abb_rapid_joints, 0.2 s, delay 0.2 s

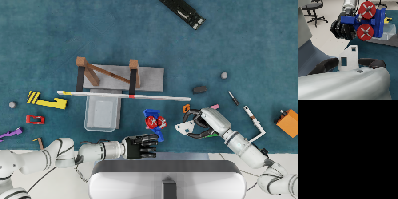R joints 25 -77 10 -90 -102 45 41, 314 -119 122, -31 88 -35, 95 32 -5, 39, tips 1 100 115, -9 131 138, -14 82 80, -29 82 69, -48 84 66. L joints -48 -89 -8 -85 136 30 180, 280 -20 164, 37 -73 57, 7 -60 -80, 17, tips -5 99 107, 14 114 135, 14 82 75, 29 81 63, 47 85 58. Camera 218 13 1135, 19 0 -98, 0 -100 0
T_ROB_R: MoveAbsJ [24.7,-77.3,9.9,-89.9,-101.8,44.9,40.8], vmax, fine, tool0;
T_ROB_R: g_MoveTo 39.0;
T_ROB_R: Set_thumb [1.1,99.8,115.1];
T_ROB_R: Set_index [-9.4,131.0,138.1];
T_ROB_R: Set_middle [-13.6,82.2,79.9];
T_ROB_R: Set_ring [-29.1,81.9,68.7];
T_ROB_R: Set_little [-48.2,84.3,66.0];
T_ROB_L: MoveAbsJ [-47.8,-88.9,-8.4,-85.4,135.8,30.3,180.3], vmax, fine, tool0;
T_ROB_L: g_MoveTo 17.2;
T_ROB_L: Set_thumb [-5.4,99.3,107.3];
T_ROB_L: Set_index [13.6,114.1,135.2];
T_ROB_L: Set_middle [13.8,82.1,75.5];
T_ROB_L: Set_ring [28.8,81.3,63.5];
T_ROB_L: Set_little [46.8,85.2,58.2];

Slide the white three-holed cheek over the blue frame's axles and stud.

T_ROB_R: MoveAbsJ [31.4,-79.0,9.1,-87.0,-102.5,48.6,67.9], vmax, fine, tool0;
T_ROB_R: g_MoveTo 23.3;
T_ROB_R: Set_thumb [1.1,99.7,115.2];
T_ROB_R: Set_middle [-13.6,82.2,79.8];
T_ROB_L: g_MoveTo 0.0;
T_ROB_L: Set_thumb [-5.2,99.0,107.9];
T_ROB_L: Set_index [13.6,113.7,135.0];
